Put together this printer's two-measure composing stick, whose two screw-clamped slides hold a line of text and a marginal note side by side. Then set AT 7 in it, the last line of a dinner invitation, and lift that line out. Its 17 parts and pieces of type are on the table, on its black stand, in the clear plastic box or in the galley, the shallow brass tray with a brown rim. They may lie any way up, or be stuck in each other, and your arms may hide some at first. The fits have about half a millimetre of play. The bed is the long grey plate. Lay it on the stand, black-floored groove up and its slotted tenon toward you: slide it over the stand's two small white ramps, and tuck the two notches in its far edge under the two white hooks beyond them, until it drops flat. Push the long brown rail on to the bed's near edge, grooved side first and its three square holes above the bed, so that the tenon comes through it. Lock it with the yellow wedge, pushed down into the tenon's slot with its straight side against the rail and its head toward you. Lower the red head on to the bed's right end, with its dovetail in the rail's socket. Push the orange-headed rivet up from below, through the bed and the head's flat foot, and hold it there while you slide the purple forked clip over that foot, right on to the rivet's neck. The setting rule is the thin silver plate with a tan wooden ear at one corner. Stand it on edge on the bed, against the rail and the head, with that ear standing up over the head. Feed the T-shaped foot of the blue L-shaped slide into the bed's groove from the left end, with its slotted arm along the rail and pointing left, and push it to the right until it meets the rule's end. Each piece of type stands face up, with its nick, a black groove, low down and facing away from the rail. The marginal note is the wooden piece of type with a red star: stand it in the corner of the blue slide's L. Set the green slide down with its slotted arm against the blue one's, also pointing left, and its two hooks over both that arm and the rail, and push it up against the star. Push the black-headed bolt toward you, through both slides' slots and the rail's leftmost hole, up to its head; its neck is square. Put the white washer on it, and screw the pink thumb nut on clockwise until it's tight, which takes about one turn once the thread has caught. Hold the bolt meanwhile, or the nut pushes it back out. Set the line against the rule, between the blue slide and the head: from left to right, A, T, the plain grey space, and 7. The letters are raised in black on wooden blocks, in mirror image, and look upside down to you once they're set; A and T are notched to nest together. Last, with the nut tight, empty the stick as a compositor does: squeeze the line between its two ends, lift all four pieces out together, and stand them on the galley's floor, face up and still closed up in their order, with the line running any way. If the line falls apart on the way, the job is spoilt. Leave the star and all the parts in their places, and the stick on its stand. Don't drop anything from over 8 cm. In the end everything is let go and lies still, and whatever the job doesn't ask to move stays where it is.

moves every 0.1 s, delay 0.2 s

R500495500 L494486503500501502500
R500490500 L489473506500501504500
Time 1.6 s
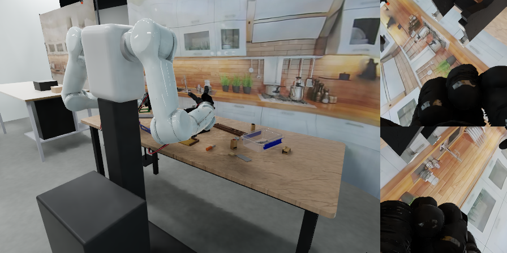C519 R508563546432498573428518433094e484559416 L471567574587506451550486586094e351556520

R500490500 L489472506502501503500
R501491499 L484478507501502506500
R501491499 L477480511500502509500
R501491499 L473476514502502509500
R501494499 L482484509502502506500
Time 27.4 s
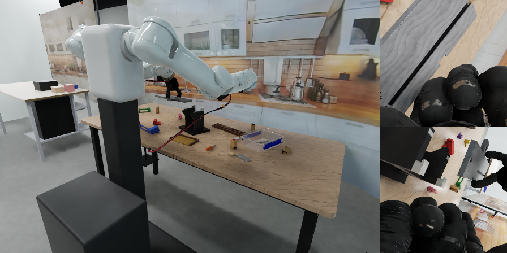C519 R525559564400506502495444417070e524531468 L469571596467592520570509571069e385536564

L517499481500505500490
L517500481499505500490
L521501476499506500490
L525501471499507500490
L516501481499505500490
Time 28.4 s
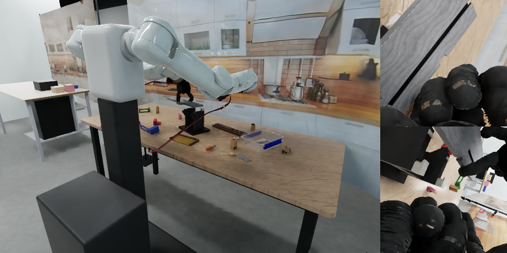C519 R524559564400504503495445417070e524531468 L488572575471593524582511557069e399535562

L508506495
L507510498
L506511498500501500490e504496502
L505509498e503495503
L504506501
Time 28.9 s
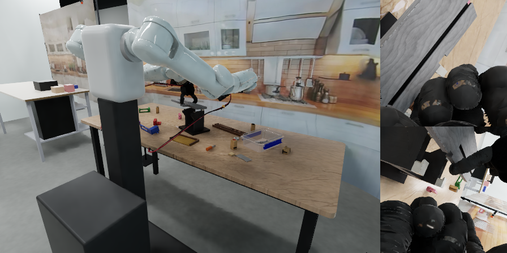C519 R525559564400505502495444417070e525530468 L493575572472593524583511555069e403535561

L504507500
L505507498
L504508498
L502506499
L501503499e501495503
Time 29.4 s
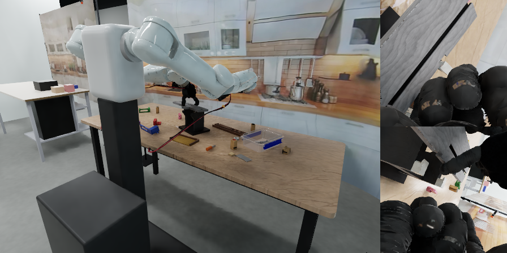C519 R525559564400505502495444417070e525530468 L495577573472593525583511554069e405534561

Le501495504
hold
hold
hold
hold
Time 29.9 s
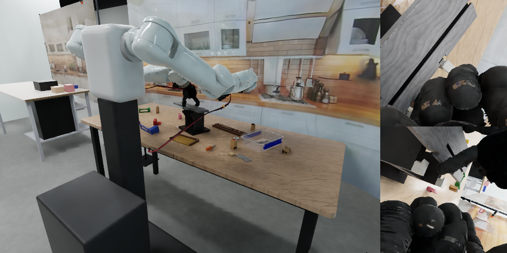C519 R525559564400505503495444417070e525530468 L496578572472593525583511554069e405534562

hold
L500503501500501500490
L501505502
L501506502
L502506502501501500490
L503506502
L502506501
L502504501
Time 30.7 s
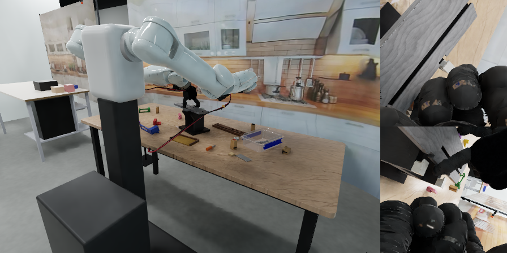C519 R525559564400505503495444417070e525530468 L497581574472593526584510553069e405534562

L502502500e501495503
L502501500e501494504
L502501501
hold
hold
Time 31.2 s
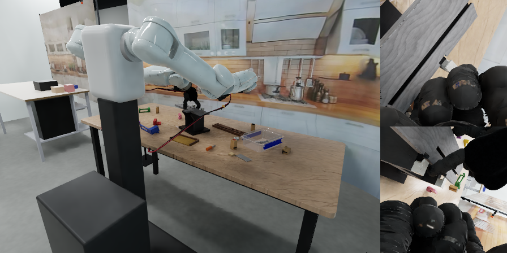C519 R525559564400505503495444417070e525530468 L498582574473593526584510553069e406533562

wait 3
L501501500
L501501501500500499490
L501501501
L501500501
L502500501
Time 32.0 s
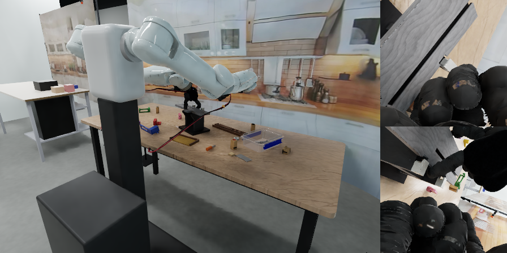C519 R525559564400505503495444417070e525530468 L498582574473593526584509553069e406533562

L502500502
L502500502
L503500502
L503500502e502494503
Le501494503
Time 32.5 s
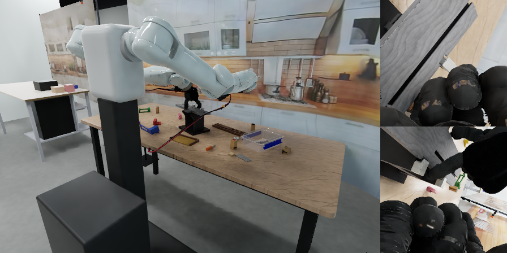C519 R525559564400505503495444417070e525530468 L499582575473593526584509553069e407532562

hold
hold
hold
L501500501
hold
L501500501
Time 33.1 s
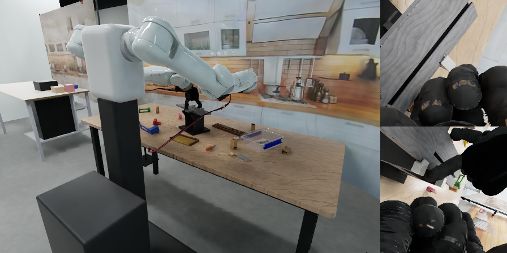C519 R525559564400505503495444417070e525530468 L500582575474593526584509553069e407531562

L502500501
L502500502501500499490
L502501502
hold
L501500501
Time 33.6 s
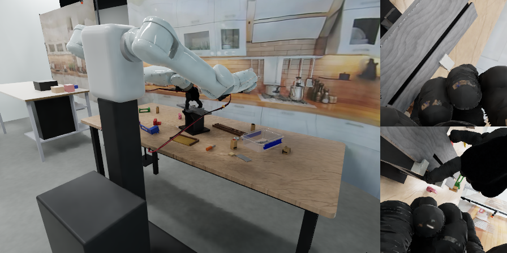C519 R525559564400505503495444417070e525530468 L500582576474593527584508553069e407531562

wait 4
L501501500501500499490
L501501500502500497490
L500502500502500496490
L499502499502500496490
hold
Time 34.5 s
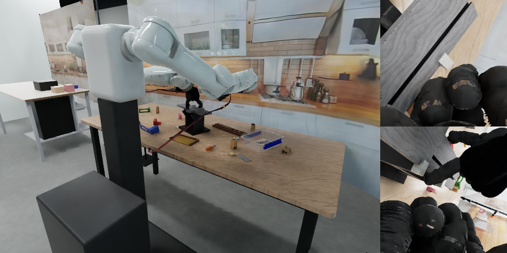C519 R525559564400505503495444417070e525530468 L501583576478593529584503554069e407532562

hold
hold
hold
L500501500500501500514
L499501501500500500513
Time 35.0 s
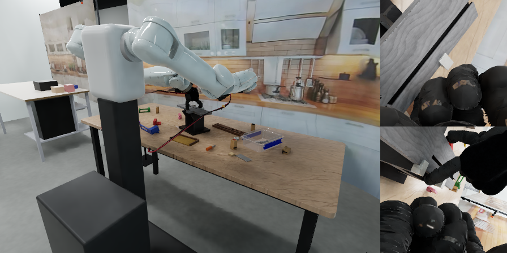C519 R525559564400505503495444417070e525530468 L501583576479593530584502554069e405532562

L497500504500500500516
L496499507500500500509
L497497505
L500494502
L502489500
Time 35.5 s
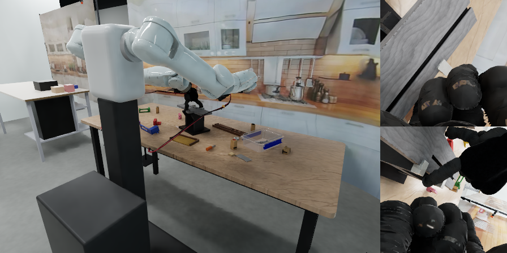C519 R525559564400505503495444417070e525530468 L499583578479593530584502554083e404532563

L502484500
L502473501
L502465501
L503475502
L503490501
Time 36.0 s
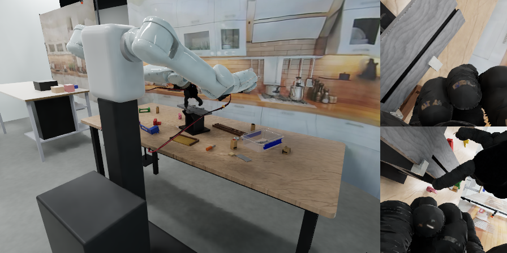C519 R525559564400505503495444417070e525530468 L499574578478593529584503554083e404530564

L500498500
L501498500
L501498500
L501498500
hold
R509511500499501493500
R519522499497502486500
R521523499496502483500
R520520499497502482500
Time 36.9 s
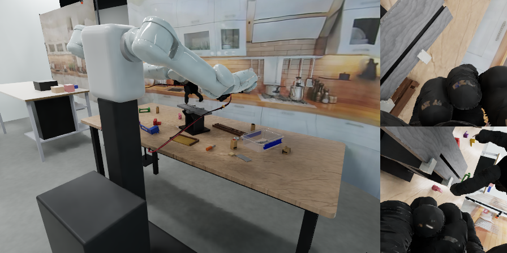C519 R528564564401516504488443418070e526529467 L499572578479593530584502554083e405528565

R517517499498502481500
R515517499497502481500
R513518499496502482492
R512518499497502482492
R512517498497502482500
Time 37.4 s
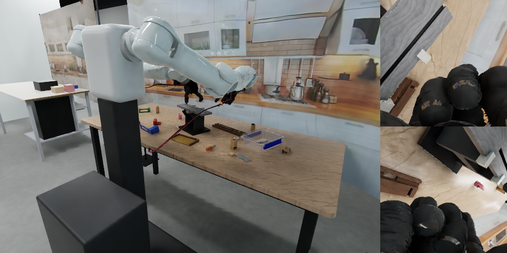C519 R539574564413549507464447423066e528528463 L499572578479593530584502553083e405528565

R512518498496502482500
R511517499497502482500
R510517499497502482500
R511518498496502483500
R511518499496501483500
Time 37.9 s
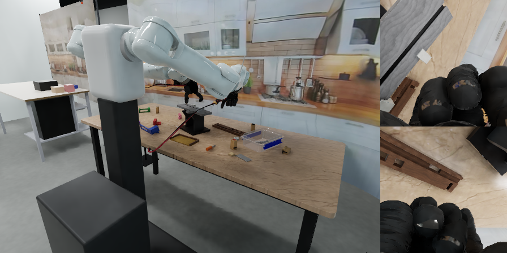C519 R547583564435576508444459428063e529528459 L499572578479593530584502553083e405528565

R512518499497502482500
R511518499497502482500
R511520499496501482500
R511520500497502483500
R510520501497502484500
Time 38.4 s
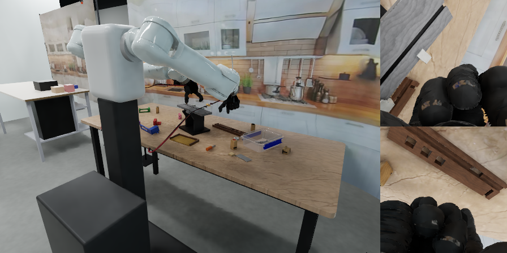C519 R556592563465594504429477433063e528530459 L499572578479593530584502553083e405528565

R509519500497501486500
R506516500498501490500
R506513499498501493500
R505511500498501494500
R504509501499501495500
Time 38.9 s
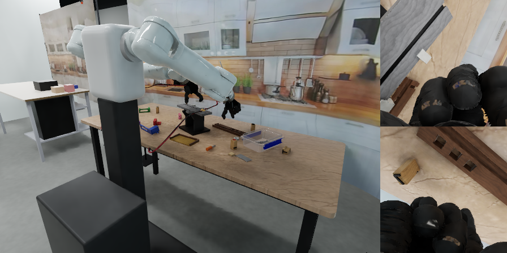C519 R562600563488599501424491436063e526532461 L499572578479593530584502553083e405528565

R502508501499500496500
R503508500499500496500
R503507500499500496500
R502507500499500497500
R502507500500501497500
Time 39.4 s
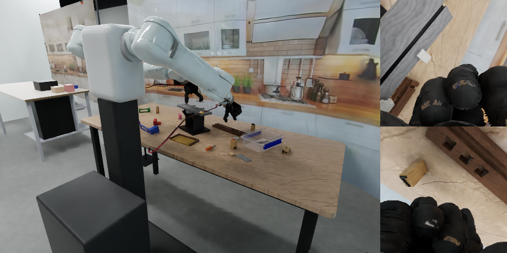C519 R565603563496600500423497437063e525533463 L499572578479593530584502553083e405528565

R500505500
R498503500
R498501501
hold
hold
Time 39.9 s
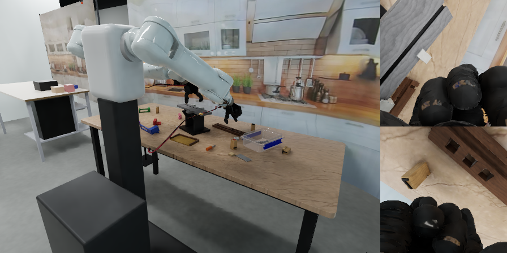C519 R565605563499600500422499437063e524533464 L499572578479593530584502553083e405528565

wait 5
R499511500499499500500
R499520500
R498520498
R498516499
R499513500
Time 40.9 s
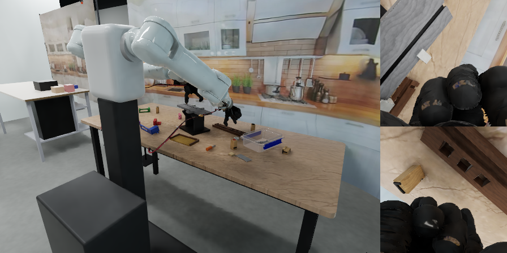C519 R565611563499600499422499437063e522535466 L499572578479593530584502553083e405528565

R498512499
R499508499
R499506500
R499506501
R499508500
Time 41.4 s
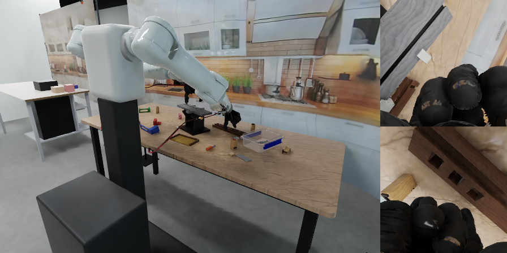C519 R565615563499600499422499437063e520537468 L499572578479593530584502553083e405528565

R499508500
R499507500
R499504500500500501493
R499502500500500501493
R500501499500500501491
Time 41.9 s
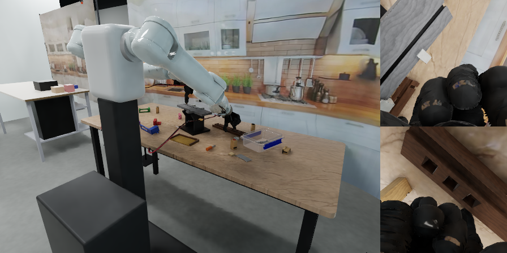C519 R564618563499600499422499437058e518537469 L499572578479593530584502553083e405528565

R500501499499500501494
R500501498499500501460
R501501498499500500460
R501501498500500500460
R500501498500500500460
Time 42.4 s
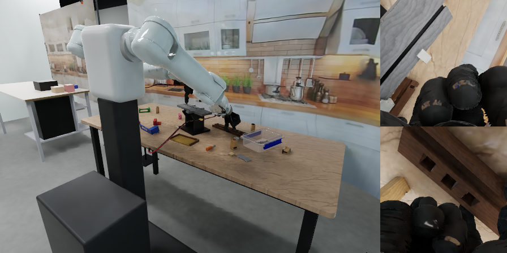C519 R564618563499600499423498437050e518537469 L499572578479593530584502553083e405528565

hold
hold
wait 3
R500492500
R500483500
R501476503
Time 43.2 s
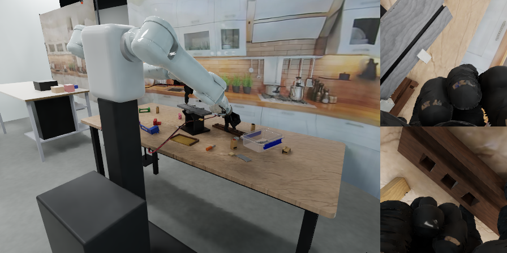C519 R564618562498600498422497437049e519537468 L499572578479593530584502553083e405528565

R501472507
R501480507
R501489506
R501493505
R501494505
